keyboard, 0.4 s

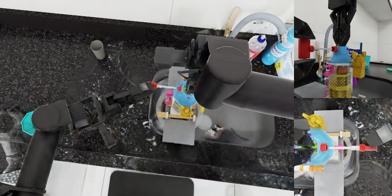R 141 674 252, -1 100 0, 12 0 99, 4. L 9 694 254, 92 0 40, 1 100 -1, 41. Camera 884, 0 95 31, 100 0 0

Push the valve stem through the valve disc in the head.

R> f1 x4 L> x15
